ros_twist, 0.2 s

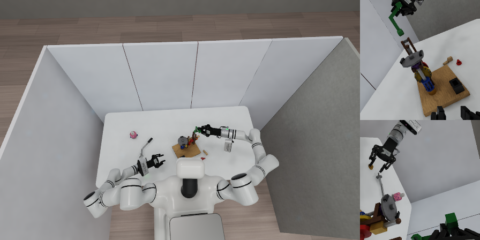R 394 -111 278, 27 95 -16, 33 7 94, 10. L 268 135 108, 46 -78 -43, -85 -26 -46, 32. Camera -120 43 1356, 48 -3 -88, -4 -100 1

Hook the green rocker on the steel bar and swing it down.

right_twist: {linear: {x: -0.023, y: 0.012, z: -0.015}, angular: {x: -0.20, y: -0.09, z: 0.26}}
right_gripper: {position: 0.000}
left_twist: {linear: {x: 0.000, y: 0.000, z: 0.000}, angular: {x: 0.00, y: 0.00, z: 0.00}}
left_gripper: {position: 0.032}
